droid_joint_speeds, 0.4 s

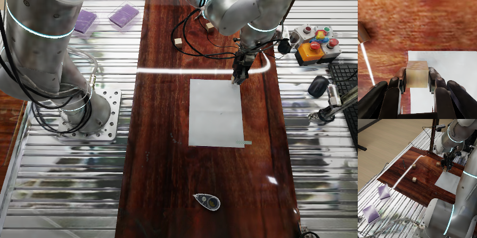R joints 6 -36 19 109 -17 52 36, 579 148 38, -1 0 -100, -2 -100 0, 30. Camera 358 -363 827, -1 39 -92, 100 1 -1

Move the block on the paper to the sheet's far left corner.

[0.03, 0.01, -0.03, 0.00, 0.07, 0.01, -0.05, 1.00]
